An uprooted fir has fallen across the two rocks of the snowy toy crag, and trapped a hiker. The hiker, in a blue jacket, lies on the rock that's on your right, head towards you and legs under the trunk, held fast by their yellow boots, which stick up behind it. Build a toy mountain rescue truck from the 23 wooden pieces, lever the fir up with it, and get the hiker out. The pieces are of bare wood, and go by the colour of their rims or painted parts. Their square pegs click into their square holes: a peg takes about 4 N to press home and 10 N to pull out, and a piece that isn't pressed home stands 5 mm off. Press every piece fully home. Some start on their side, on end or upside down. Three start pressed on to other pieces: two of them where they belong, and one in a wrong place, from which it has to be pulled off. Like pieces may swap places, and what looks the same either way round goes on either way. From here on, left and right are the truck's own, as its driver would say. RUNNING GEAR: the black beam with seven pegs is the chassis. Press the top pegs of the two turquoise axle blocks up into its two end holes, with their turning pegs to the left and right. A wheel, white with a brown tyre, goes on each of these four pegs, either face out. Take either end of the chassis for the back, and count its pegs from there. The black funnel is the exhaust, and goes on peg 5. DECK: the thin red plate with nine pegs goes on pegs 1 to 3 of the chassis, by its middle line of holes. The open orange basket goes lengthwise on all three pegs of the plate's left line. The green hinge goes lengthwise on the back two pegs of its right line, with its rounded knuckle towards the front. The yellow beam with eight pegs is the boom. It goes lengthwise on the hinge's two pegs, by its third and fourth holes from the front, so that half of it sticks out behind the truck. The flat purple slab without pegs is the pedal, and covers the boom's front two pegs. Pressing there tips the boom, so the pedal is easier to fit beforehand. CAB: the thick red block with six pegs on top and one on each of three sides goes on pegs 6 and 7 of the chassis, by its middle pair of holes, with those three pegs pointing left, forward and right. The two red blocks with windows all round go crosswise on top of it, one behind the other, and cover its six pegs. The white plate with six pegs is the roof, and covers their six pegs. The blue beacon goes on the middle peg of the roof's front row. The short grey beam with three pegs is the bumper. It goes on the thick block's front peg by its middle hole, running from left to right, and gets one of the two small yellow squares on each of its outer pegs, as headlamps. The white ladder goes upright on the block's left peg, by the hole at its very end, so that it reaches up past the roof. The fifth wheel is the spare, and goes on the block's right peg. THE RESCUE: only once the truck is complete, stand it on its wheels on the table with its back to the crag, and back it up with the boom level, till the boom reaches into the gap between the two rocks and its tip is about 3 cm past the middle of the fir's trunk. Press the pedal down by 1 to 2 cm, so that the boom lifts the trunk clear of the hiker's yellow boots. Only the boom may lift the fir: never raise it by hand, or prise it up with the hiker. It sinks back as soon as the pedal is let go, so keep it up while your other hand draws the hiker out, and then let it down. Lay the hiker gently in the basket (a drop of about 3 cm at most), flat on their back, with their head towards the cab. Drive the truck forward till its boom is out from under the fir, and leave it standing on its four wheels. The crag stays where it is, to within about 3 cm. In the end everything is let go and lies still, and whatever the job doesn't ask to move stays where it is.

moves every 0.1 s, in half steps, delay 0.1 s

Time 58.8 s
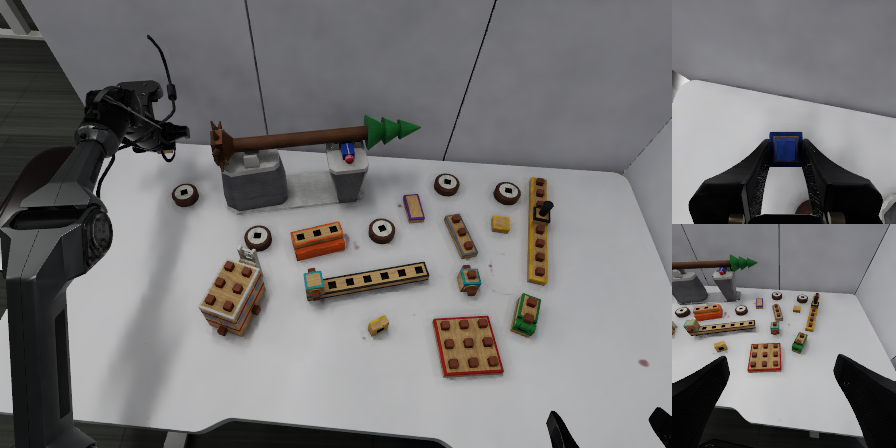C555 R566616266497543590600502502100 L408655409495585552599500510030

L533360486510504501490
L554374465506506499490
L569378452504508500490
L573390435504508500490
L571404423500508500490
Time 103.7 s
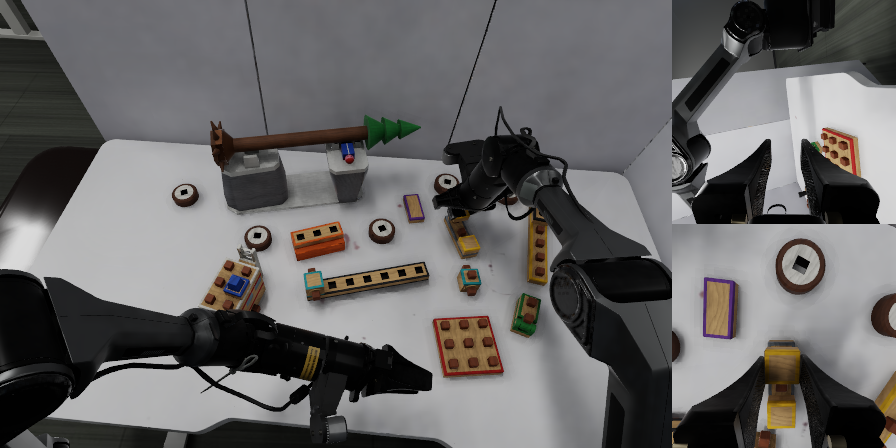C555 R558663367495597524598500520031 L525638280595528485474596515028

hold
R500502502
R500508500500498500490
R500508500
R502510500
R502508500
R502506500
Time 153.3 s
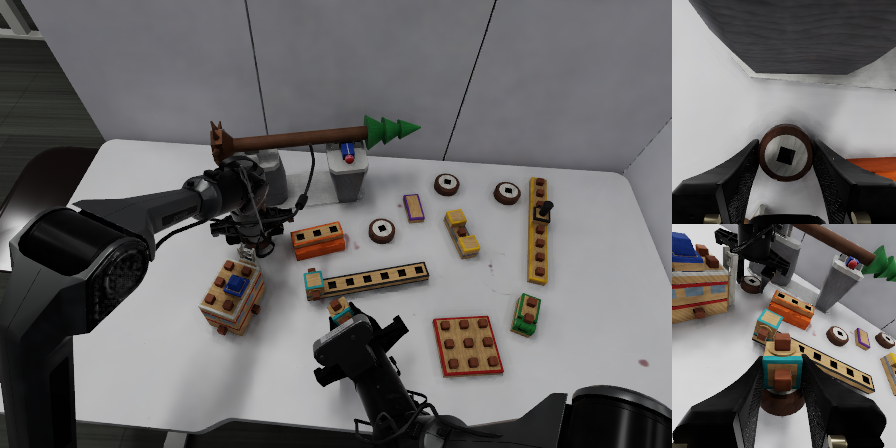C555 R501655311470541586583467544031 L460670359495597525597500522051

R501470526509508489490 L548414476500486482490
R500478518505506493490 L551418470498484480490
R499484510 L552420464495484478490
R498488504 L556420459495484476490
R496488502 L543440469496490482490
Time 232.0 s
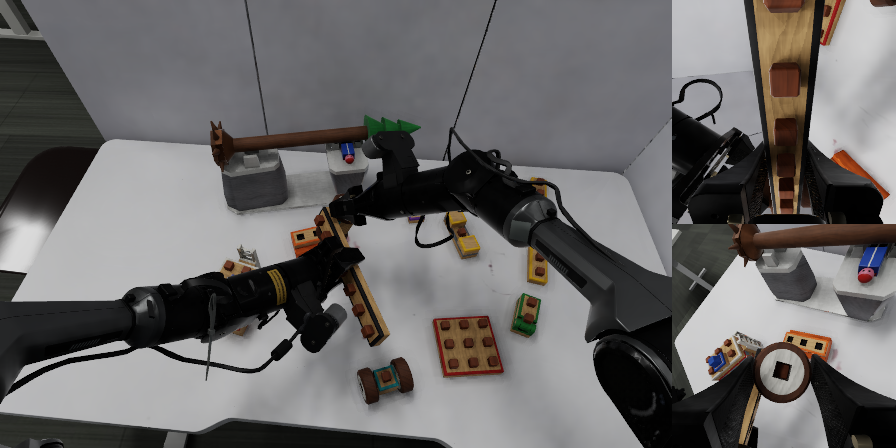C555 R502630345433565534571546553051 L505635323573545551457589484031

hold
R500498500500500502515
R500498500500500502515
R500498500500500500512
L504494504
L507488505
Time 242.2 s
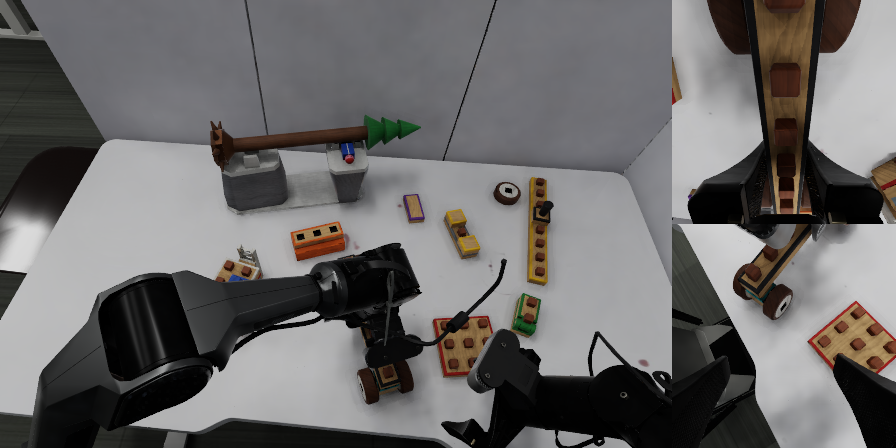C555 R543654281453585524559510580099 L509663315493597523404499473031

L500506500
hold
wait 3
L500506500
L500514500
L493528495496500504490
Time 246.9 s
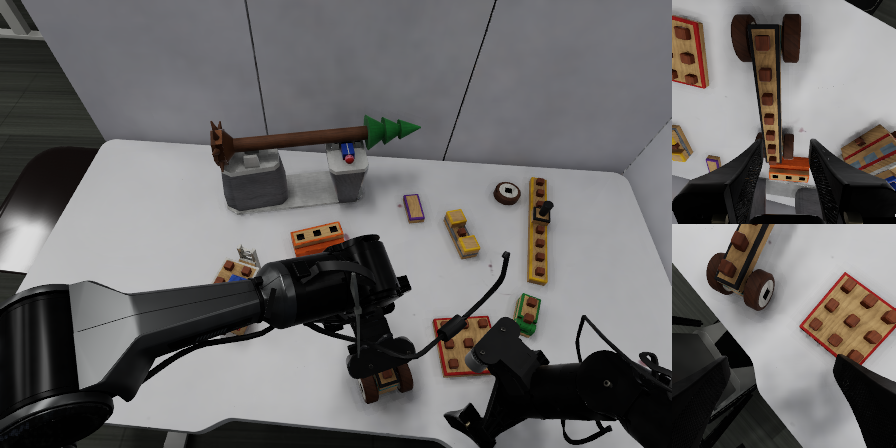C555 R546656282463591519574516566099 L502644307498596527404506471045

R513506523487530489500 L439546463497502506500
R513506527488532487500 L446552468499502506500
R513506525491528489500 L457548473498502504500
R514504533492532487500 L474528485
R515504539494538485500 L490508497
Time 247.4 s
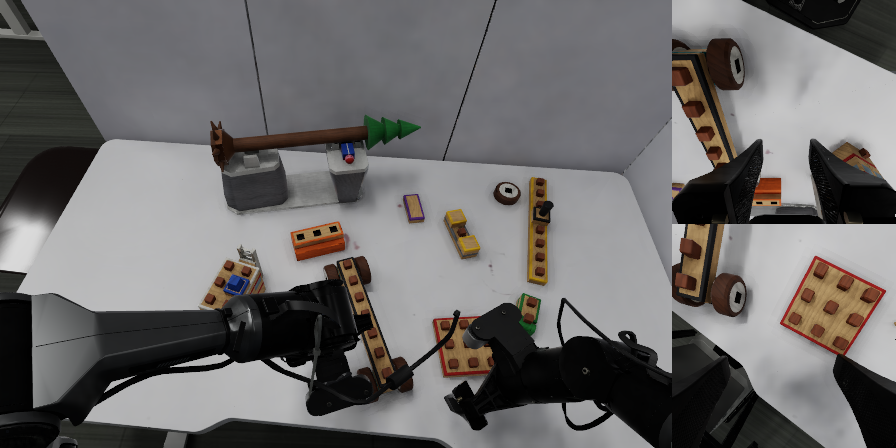C555 R549657286474595517586515548099 L490654299492597523404499473045

R516502548496544484500 L498498502
R516500552500546484500 L498496504
R513500557504546485500 L496498504
R509500555507544489500 L496498504
R503500544507532493500 L496498502
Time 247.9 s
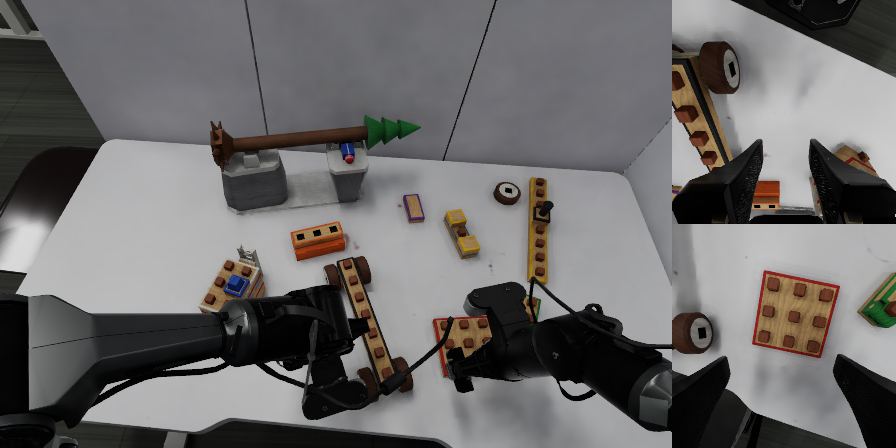C555 R553657295492597521598504517099 L490655298493597523404500473045

R500510532505520495500
R497518525504510498500
R497520523502506500500
R494520519502504500500
R494518517502504500500
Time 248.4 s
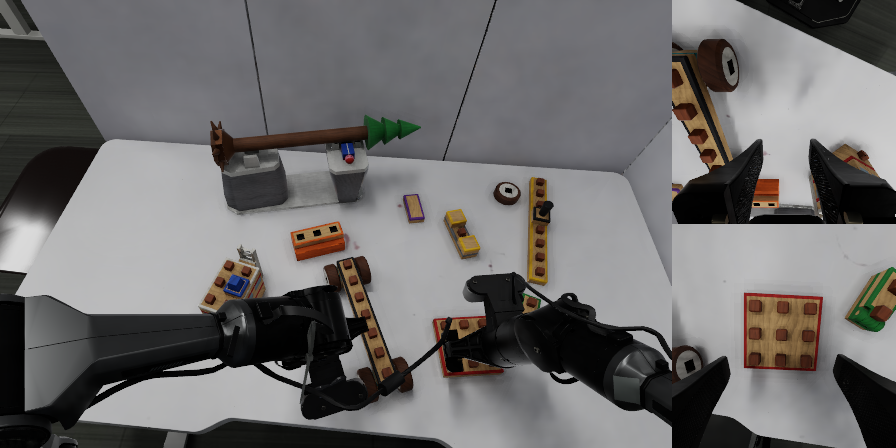C555 R553659299496597524600502509099 L489655298493597524404500473045

R496518517
R496518515502504500500
R496518515
R495512511
R497508506
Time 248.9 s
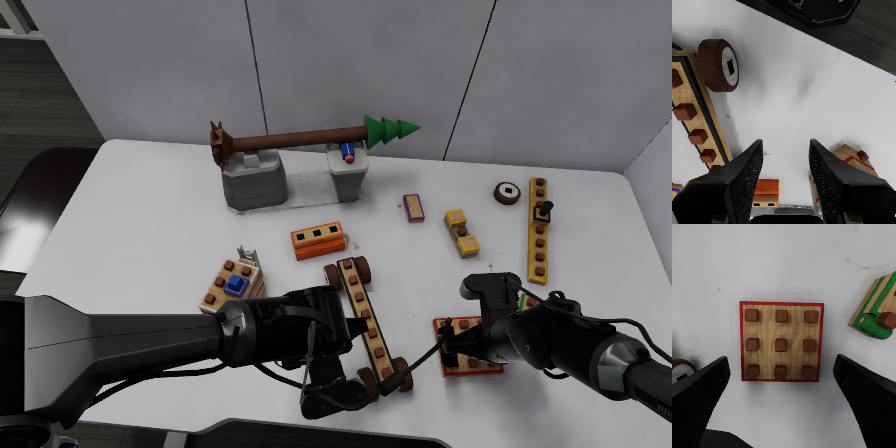C555 R553662301497597525600501506099 L489655298493597524404500473045

R496504504
R496504504
R496504504
R496504504
R496502504
R496500504
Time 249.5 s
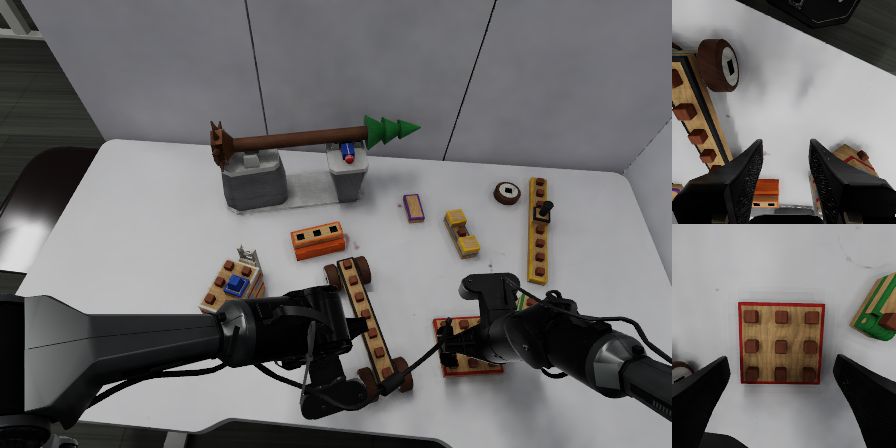C555 R553663301497597524600501506099 L489655298493597524404500473045

R498500504
hold
hold
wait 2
R498504500502502498500
R498508502
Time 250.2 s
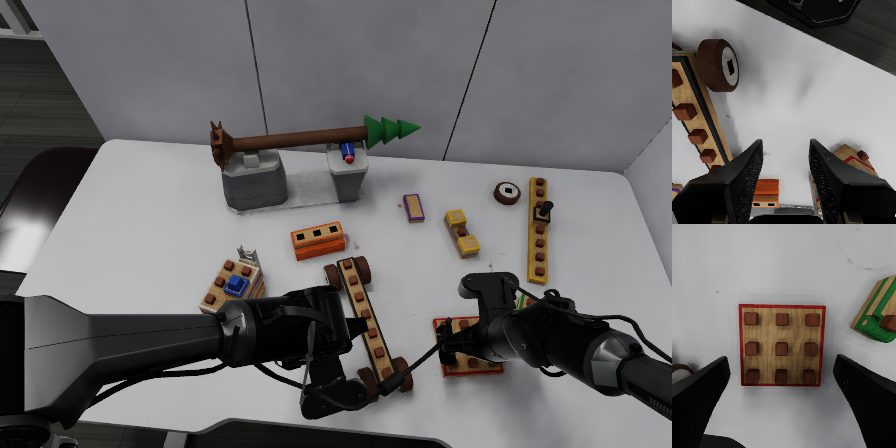C555 R552663302497597525600501506099 L489655298493597524404500473045

R500510502
R502512502
R502510498
R502506496
R503504494
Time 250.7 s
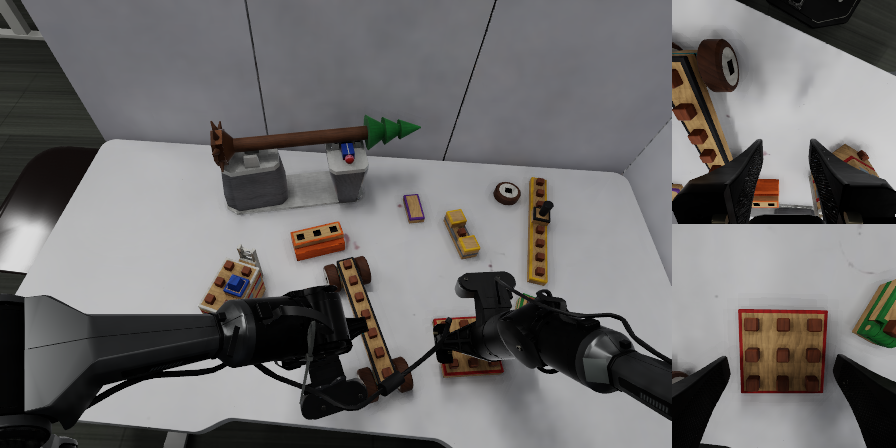C555 R552664303498596526600500505099 L489655298493597524404500473045

R503504494
R503504494
R503504494
R501504494
R502504496
R502502496
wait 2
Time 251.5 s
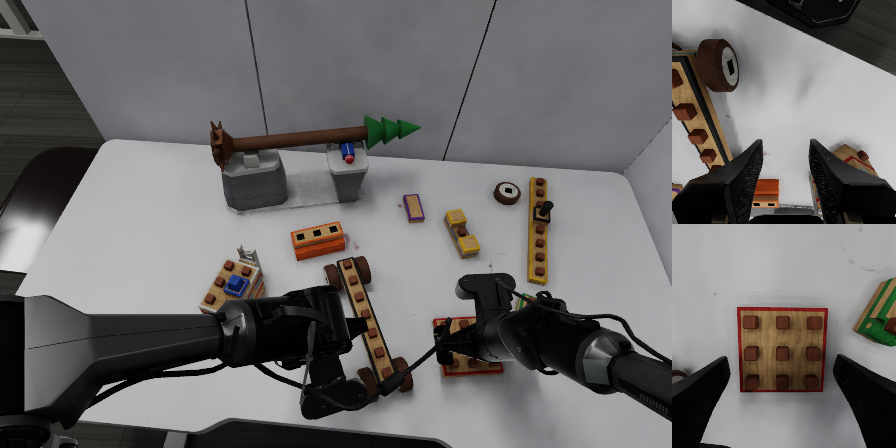C555 R552665302498597526600500505099 L489655298493597524404500473045

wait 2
R500500502
R500502502
R500504502
R500508502
R502510504
R502512504
R502516504
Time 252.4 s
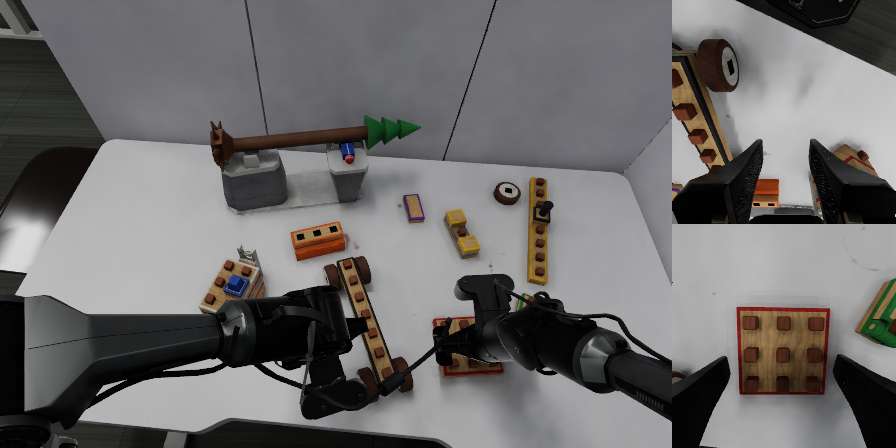C555 R552666302498597526600500506099 L489655298493597524404500473045

R503518506
R502514504
R503514506
R503516506
R505516505
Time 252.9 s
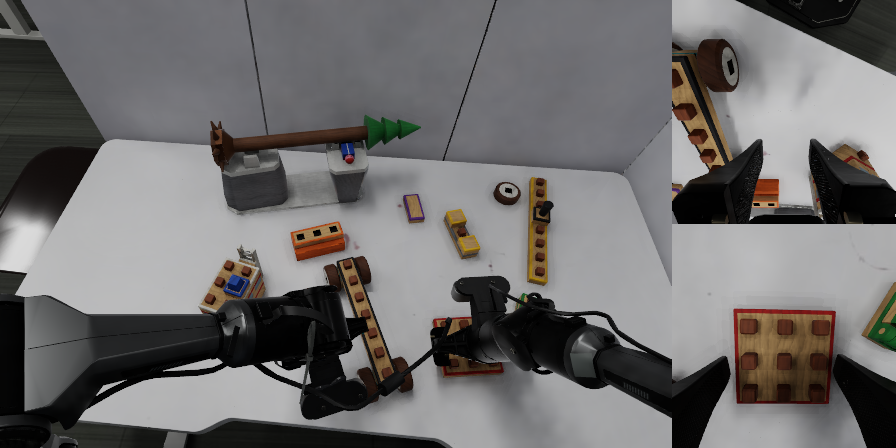C555 R552669303498597526600500506099 L489655298493597524404500473045

R504514504
R502514504
R502510504
R504506502
R504502502
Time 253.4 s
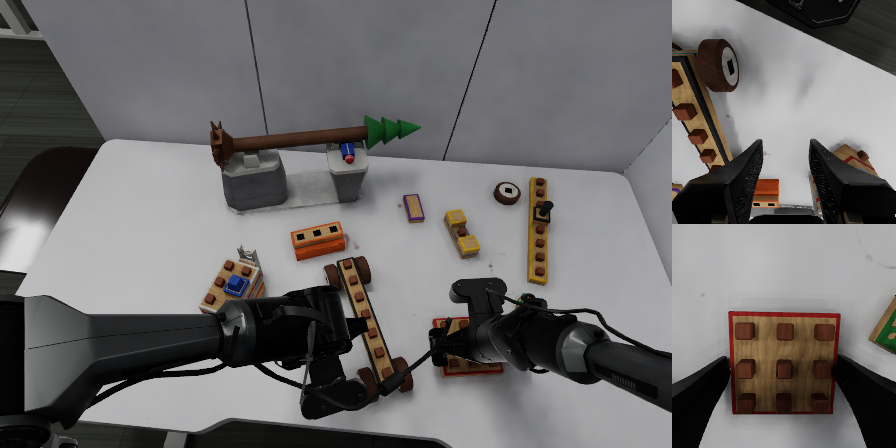C555 R552671304498597526600500506099 L489655298493597524404500473045

R504502502
R504502502
R504502500
R502502500498502500460
R502500500498502500460
R500500500500500500460
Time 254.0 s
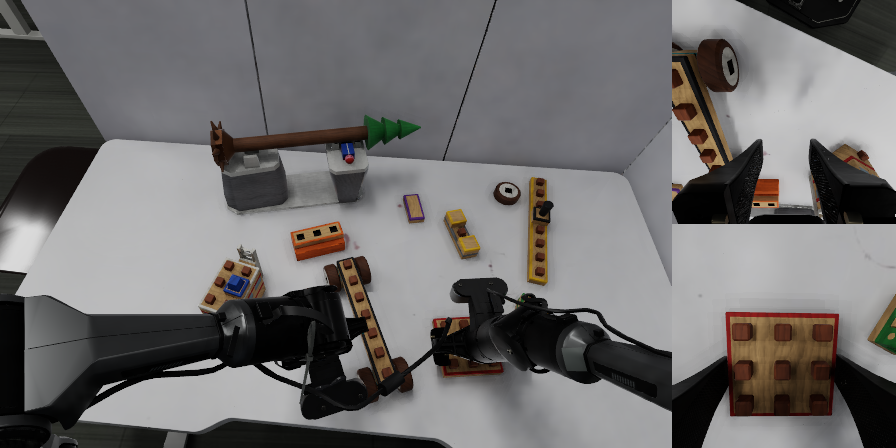C555 R552672304498597526600500506095 L489655298493597524404500473045

R500500500500502500460
R500500500500502500460
hold
hold
hold
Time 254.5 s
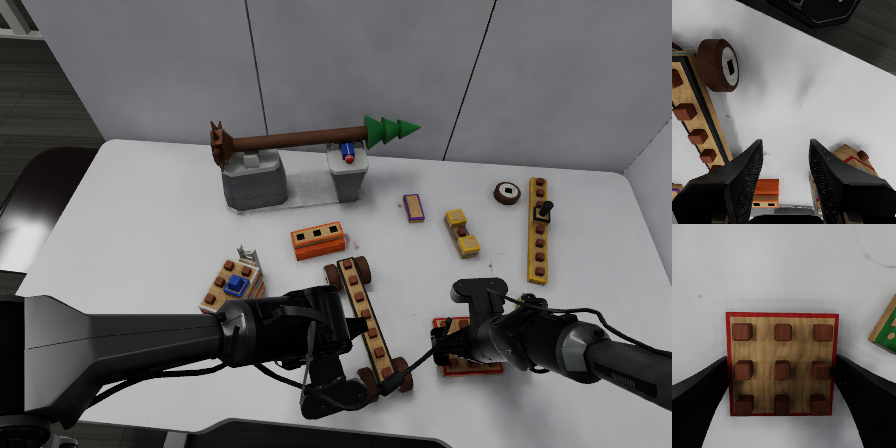C555 R552672304498597526600500505095 L489655298493597524404500473045

hold
R495482507 L503482512500494496526
R489462511502498500490 L507466523499488490526
R472438536506496499490 L511434541498480480512
R454420558510492501490 L512408553497474474500
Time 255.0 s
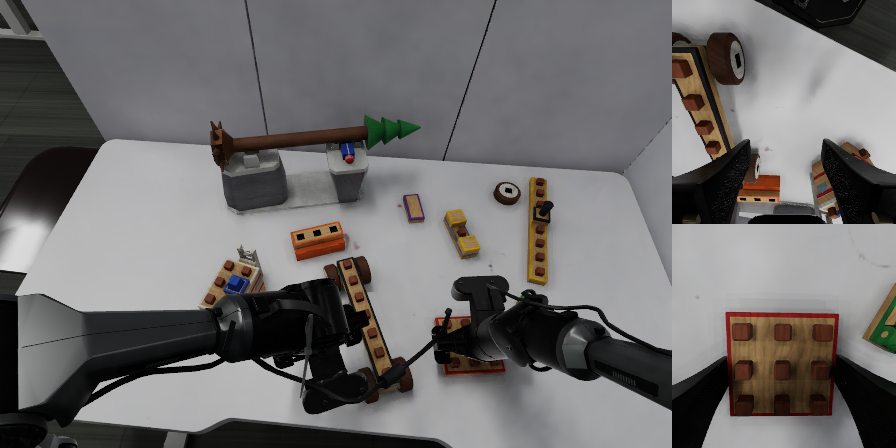C555 R552670305500597524600499504095 L490652301496597524405503469070

R436406572512490503490 L505390560494472468500
R426400573512490503490 L501382560494472466500
R413404567508488503490 L489384560494472464500
R405414562506486503490 L481388559494474464500
R407440545502484504490 L476410551492478469500
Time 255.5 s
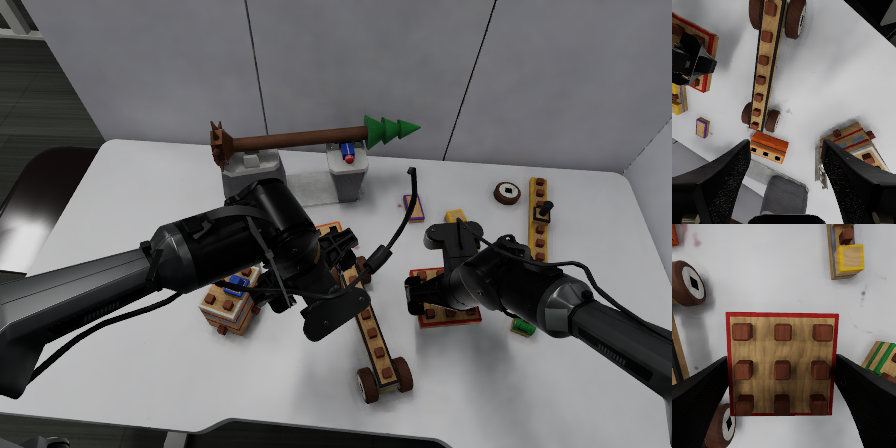C555 R539653320498595531600499509095 L490630314513596523417524450070

R409456533498484502490 L475428545493480473500
R413466526498484502490 L474440539493482475500
R409480517496484502490 L472450540495482474500
R407492511496484502490 L471456542495482472500
R408500507494482501490 L469460542497484472500
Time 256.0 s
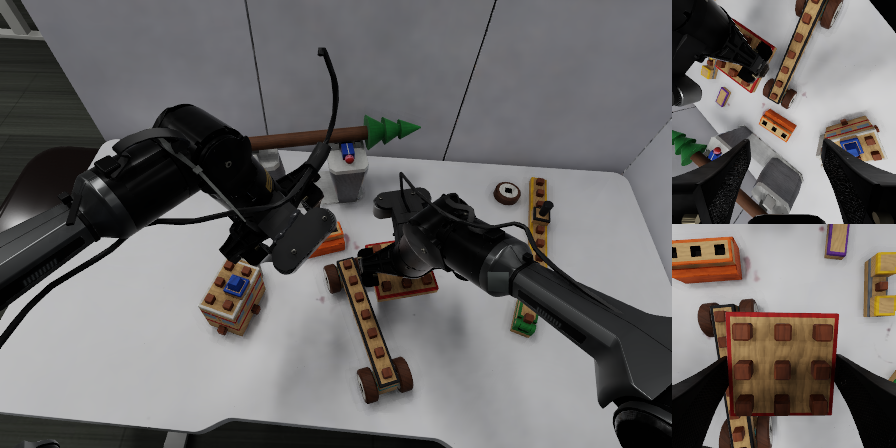C555 R520647327495595529598499519095 L483617325528593523433536435070

R413516500494484501490 L461474545497480472500
R417530498494484501490 L455486548497478472500
R435526496496486502490 L462496537497480476500
R459512495498492504490 L461516529496480480500
R478494499502494504490 L461528525494478483500
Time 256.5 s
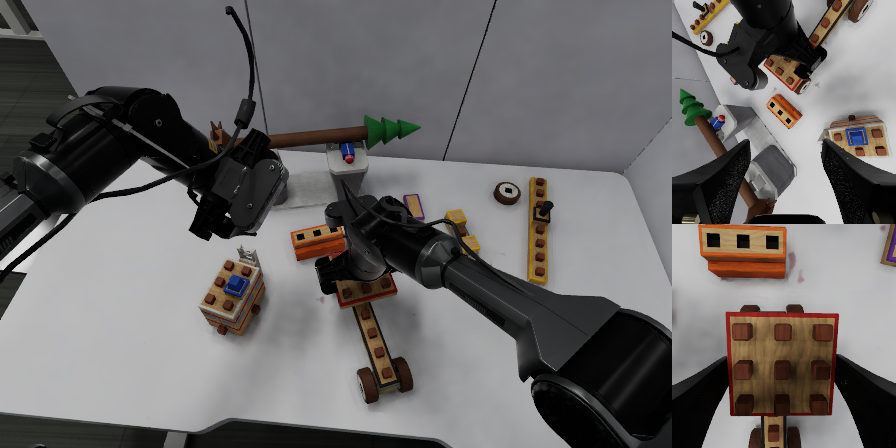C555 R507654327494597524596499527095 L473615334539589525451543424070

R484484502505496505490 L462532521494480483500
R486484504505496505490 L472522517496484486500
R486484504505496505490 L478516515499486488500
R486484504502496504490 L481512512499488490500
R488486501 L483512508499490492500
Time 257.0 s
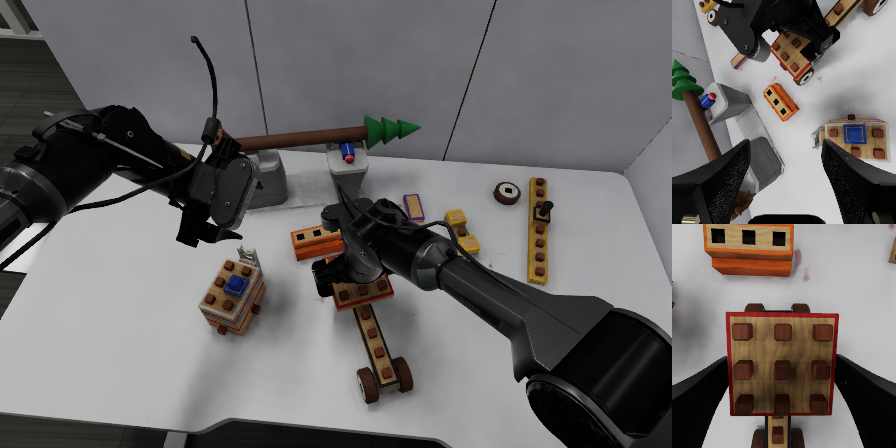C555 R507654327494597524596499528095 L466621336542587527463543418070

R492488501 L487510508499490494500
R496494498 L489508507499492494500
R498496498 L491506507499492494500
R500496498 L491506507499492494500
L491506505501494494500
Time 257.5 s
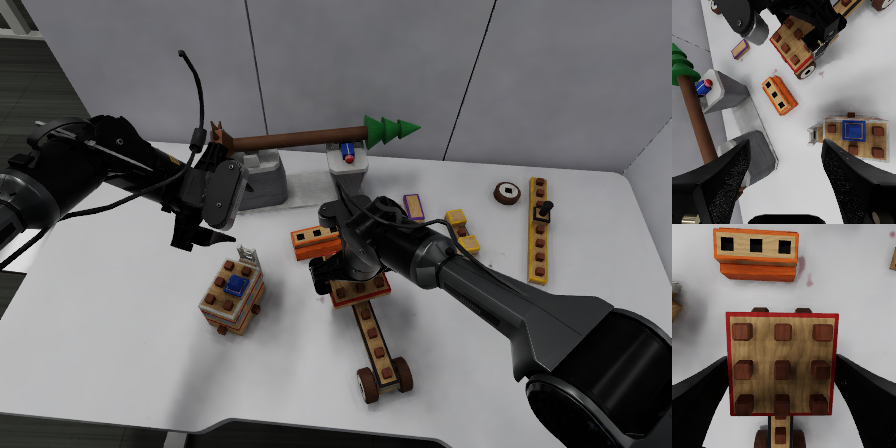C555 R505653328492597525596500529095 L462624337542586528470543415070

L493504505501494494500
L496500504502496496500
L500496504
L502496504
L502496504
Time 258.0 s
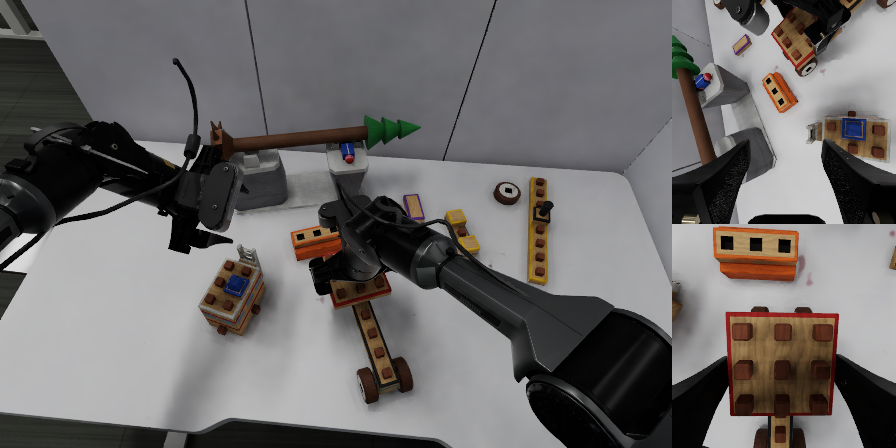C555 R505653327493597525596500529095 L461625338543586529472543414070

L502496504
L502496502
hold
hold
hold
hold
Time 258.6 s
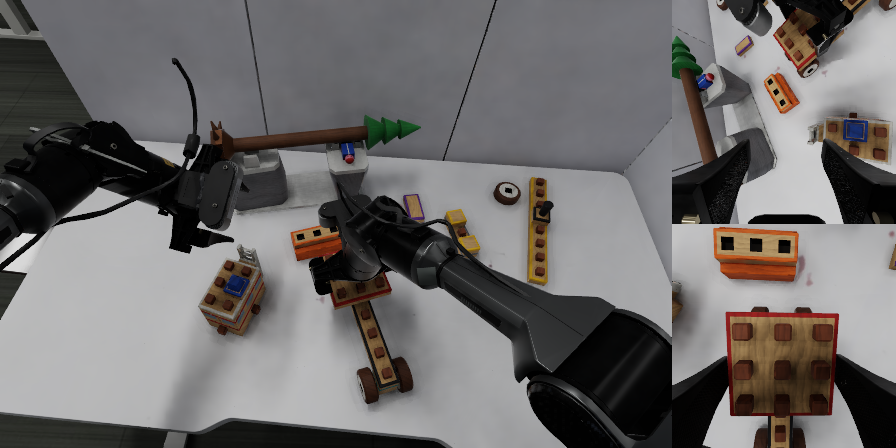C555 R505653327493597525596500529095 L461625338544585530473544414070

R500504500
R500508500502502500490
R500510500
R500512498
R502510500
R502508502
R502508504
R502508504
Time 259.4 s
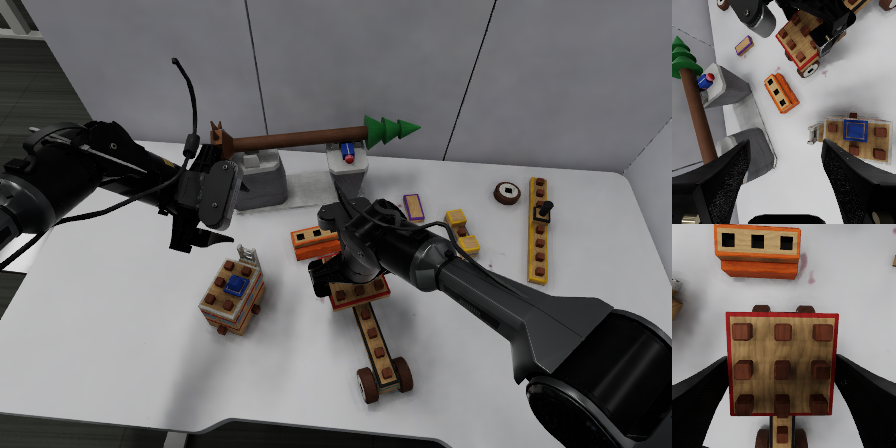C555 R505654327492597525596500529095 L461625338544585530473544414070

R502508502
R504506502
R502506502
R502504502
R502504500
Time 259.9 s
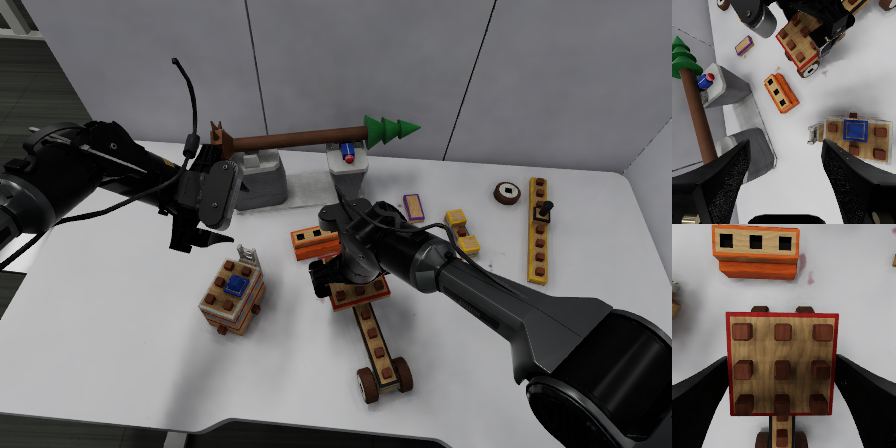C555 R505654327492596526596500528095 L461625338544585530473544414070

R500504500
R500504500
R500504500
R500504500
R500506500
R500506500
R500506500
R500508500
R500508498
R500506498
R500504498
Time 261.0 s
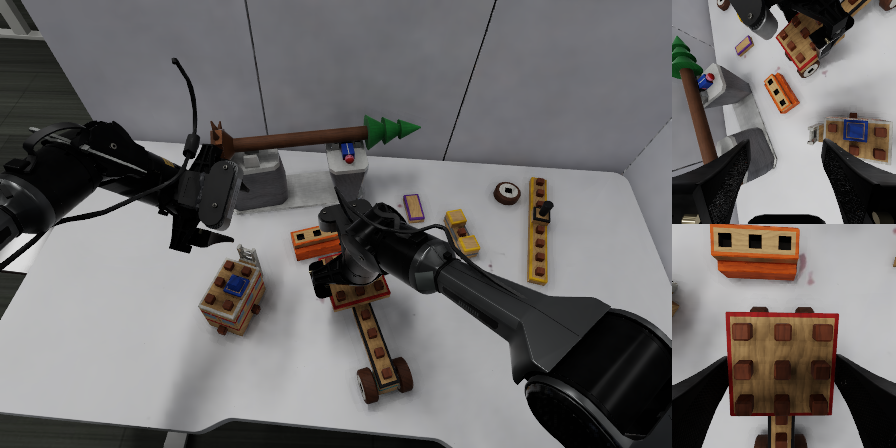C555 R505655327492596526596500528095 L461625338544585530473544414070

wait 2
R500508500
R500514500
R512538486491502493490
R523558471482502488490
R523554471482502488490
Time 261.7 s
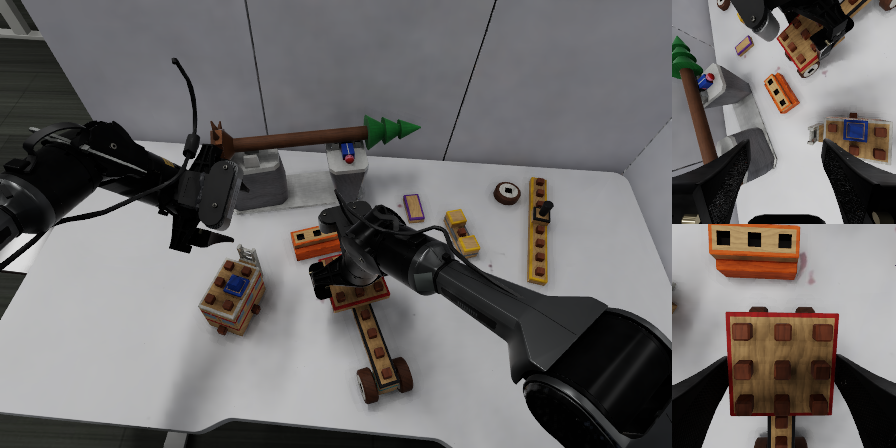C555 R505656327492596526596500528095 L461625338544585530473544414070

R533572458476502481490
R545596440467504476490
R556612429460504470490
R553606433462504472490
R551600436465504474490
R500500500500500500490
R500500500500500500490
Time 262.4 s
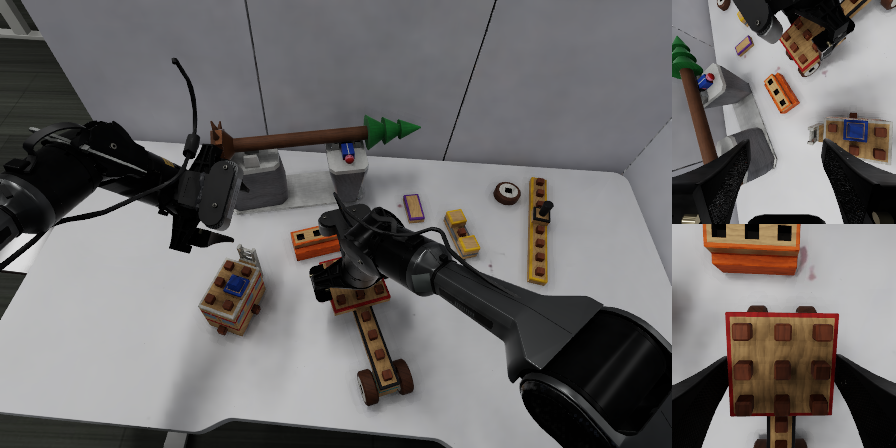C555 R505657327493597525596499528095 L461625338544585530473544414070

R507518491496500496490
R507516491494500497490
R502506498498500498514
R496496504502500502506
R498476498502500502505
R499456492
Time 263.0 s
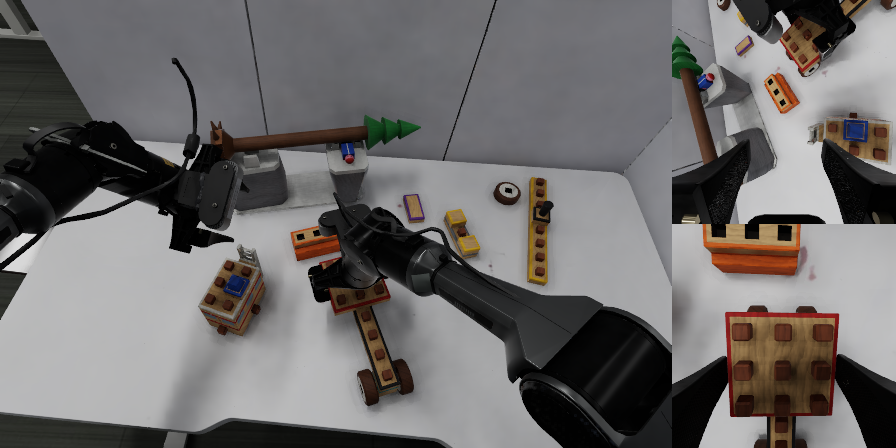C555 R505657327493597525596499528099 L461625338544585530473544414070

R502424482
R505398475
R533414486500506502500
R560444499500514500500
R575470507498520500500
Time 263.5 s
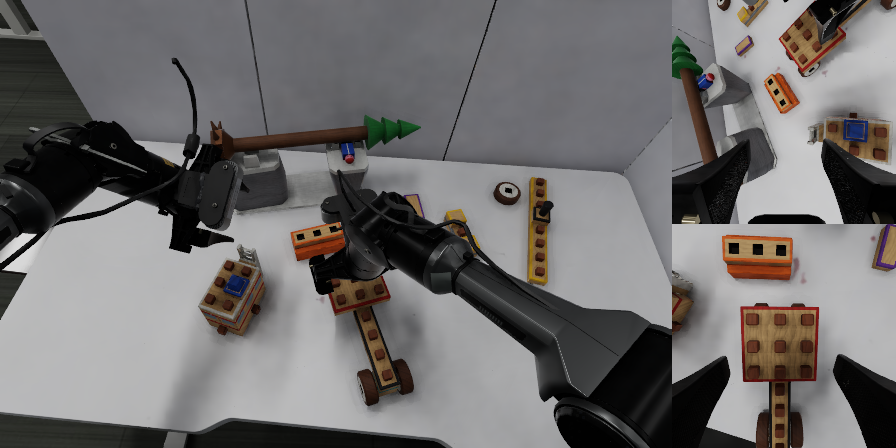C555 R508644325493596527596499527099 L461625338544585530473544414070

R588490508496522500500
R593498507498524500500
R587500506498522500500
R585502506500524502460
R585504506502524502460
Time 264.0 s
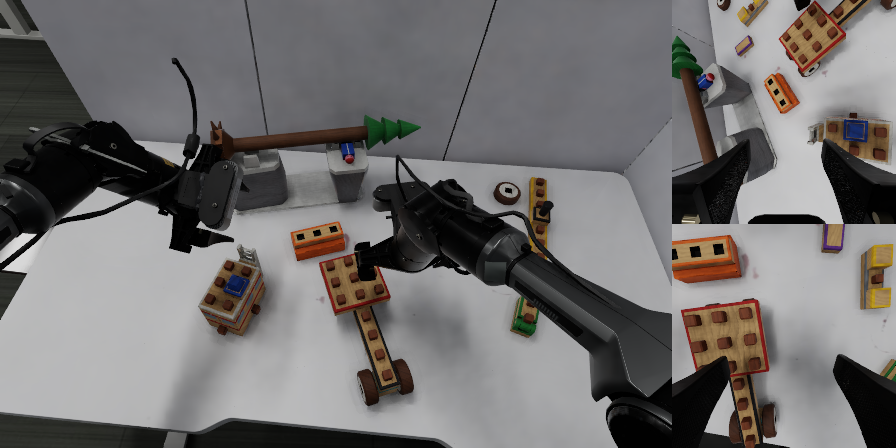C555 R525644326498597526599499512092 L461625338544585530473544414070

R585504504502522502466
R585506500502522502486
R586506496502524500495
R584506494502524500500
R585508488502524500500
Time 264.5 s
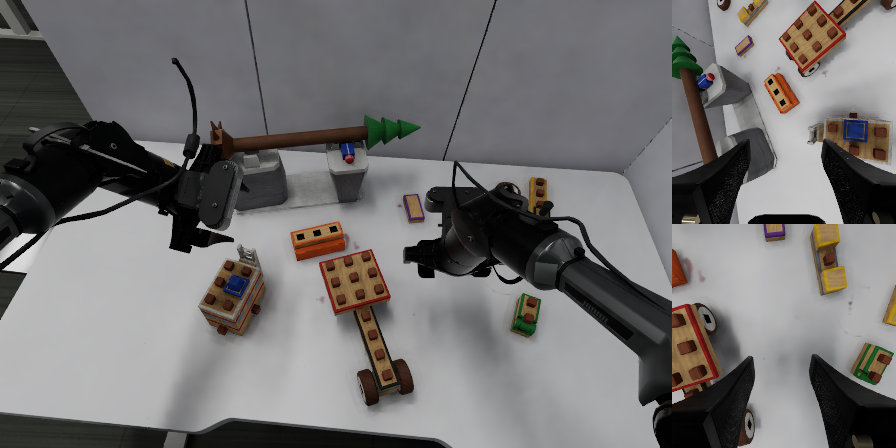C555 R542646326502597525600499495051 L461625338544585530473544414070

R585510484502524502500
R580510482502522502500
R580512478502522502500
R582514474502524500500
R577514473502524500500
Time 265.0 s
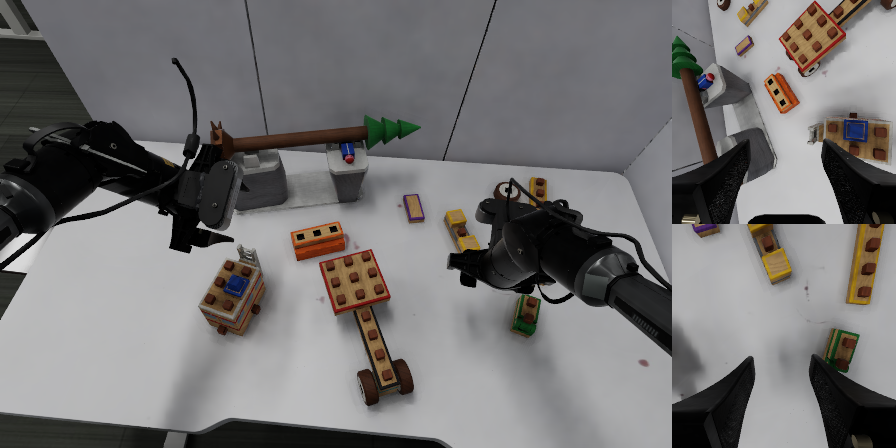C555 R559650322505597525598500479051 L461625338544585530473544414070

R577516469502524500500
R571516469502522502500
R563516470502520502500
R548512476502516502500
R531516488502512500500
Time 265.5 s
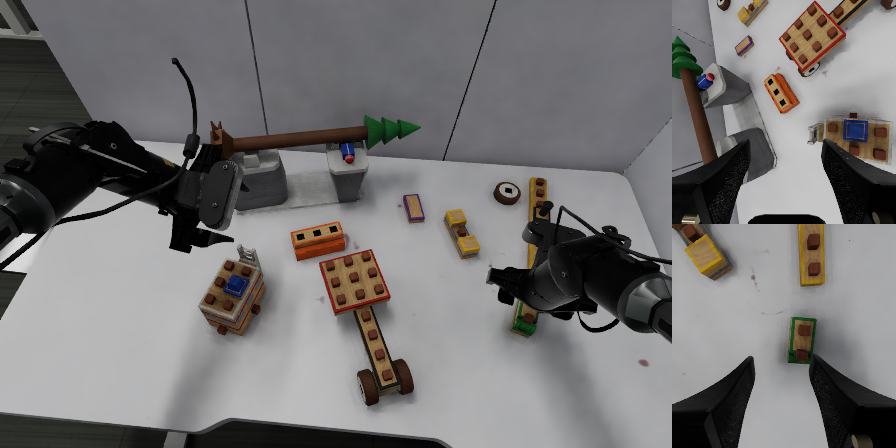C555 R574655315509597523593500463051 L461625338544585530473544414070

R522520495502508500500
R516522500
R512524501
R510524499
R510522499
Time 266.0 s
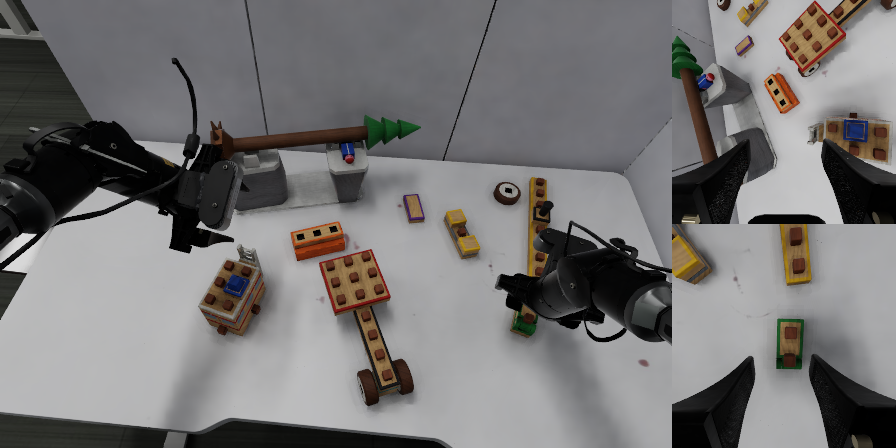C555 R576658315510596525592501460051 L461625338544585530473544414070

R510522499
R512522499498504500500
R510518497
R508512497
R506508497
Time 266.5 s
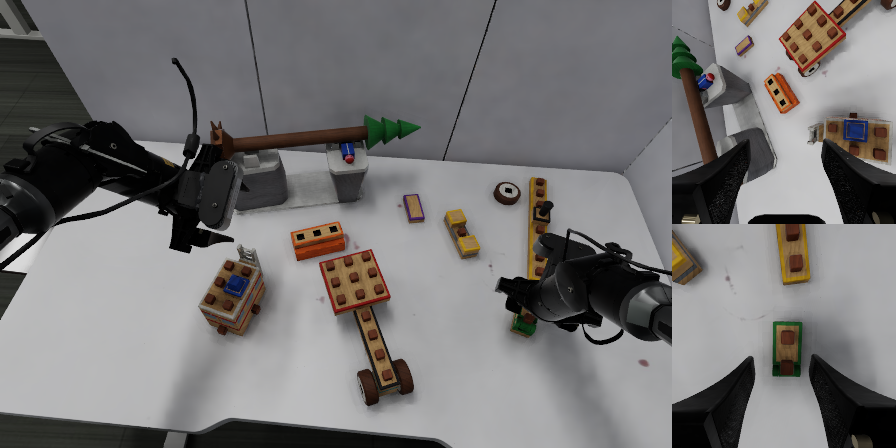C555 R577661315510596525591501459051 L461625338544585530473544414070

R505506495
R504506496
R504506496
R504504498
R504502498
hold
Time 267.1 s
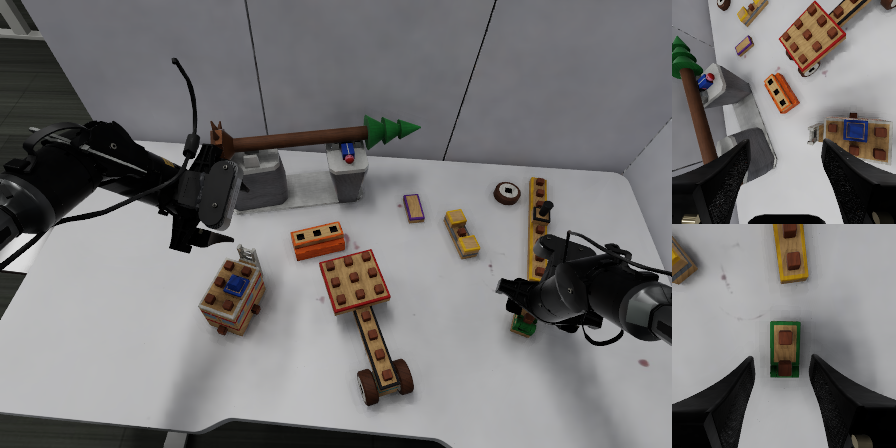C555 R578662315510597524591501458051 L461625338544585530473544414070

hold
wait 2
R500514502500500500494
R502526504500500500494
R504532504
R504526504500500500500
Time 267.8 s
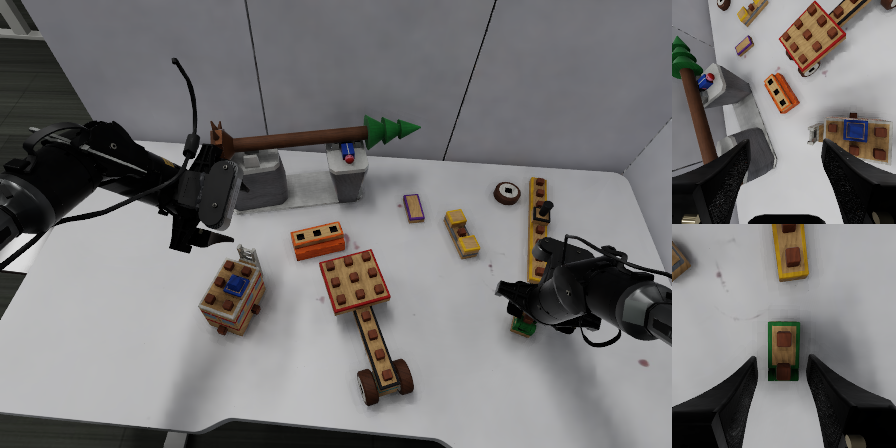C555 R578665315510597524591501459046 L461625338544585530473544414070

R503520506
R503516508
R503516508
R503514506
R501512506
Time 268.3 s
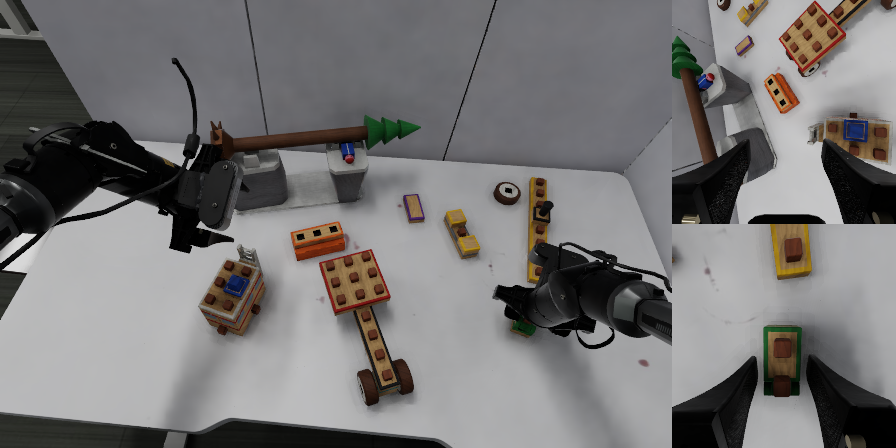C555 R579669316510597523591500459046 L461625338544585530473544414070

R501512506
R500510504
R500506504
hold
hold
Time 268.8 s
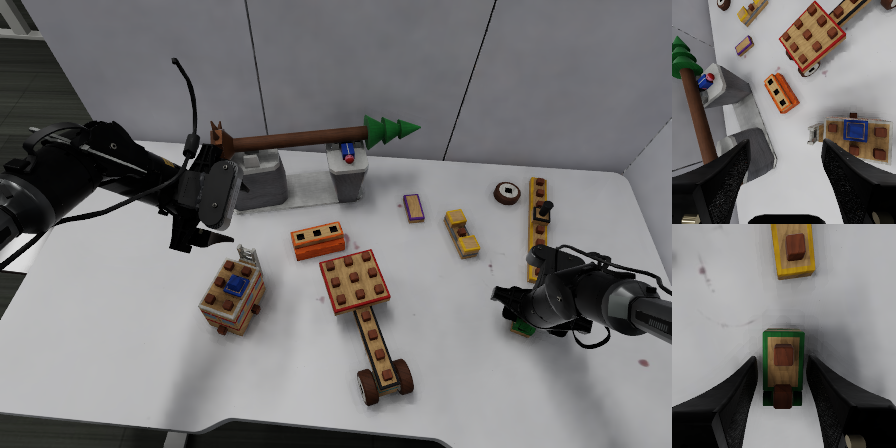C555 R579671316510597523591500459046 L461625338544585530473544414070

hold
hold
R500500502500500500460
R500500500500500500460
R500498500500500500470
R500498500500500500470
